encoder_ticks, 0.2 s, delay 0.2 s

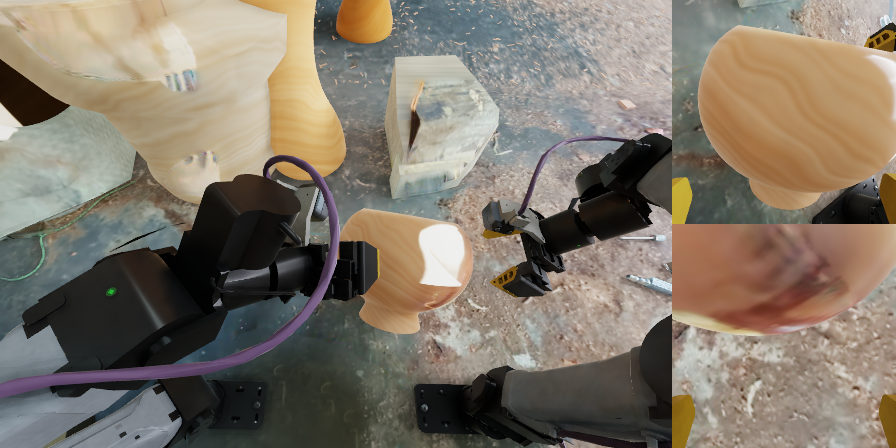R joints -28 97 70 -82 -27 -109, 236 -270 116, -4 53 -84, 97 -19 -17, 93. L joints -43 57 50 -36 10 -39, 198 6 207, 41 -61 -68, -28 -79 55, 93. Camera 58 4 571, 47 1 -88, 2 -100 -1
1733,3151,2849,1113,1739,812,93,1558,2695,2614,1635,2156,1606,93

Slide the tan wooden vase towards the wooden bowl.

1741,3155,2816,1096,1699,784,93,1523,2686,2584,1700,2153,1570,93
